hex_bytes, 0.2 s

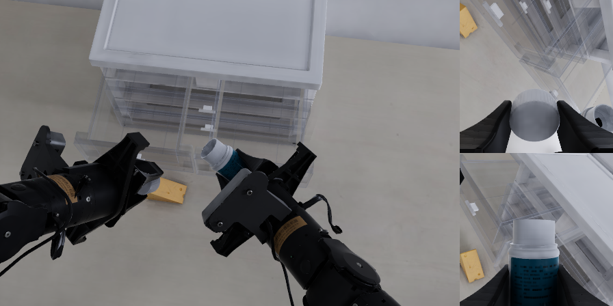R 6 614 219, -47 48 74, 66 -38 65, 31. L -110 608 200, 50 76 41, 55 -65 53, 34. Camera 882, 0 93 36, 100 0 0

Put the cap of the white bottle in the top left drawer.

81F89E847767728968CC38C784785B898889982C55
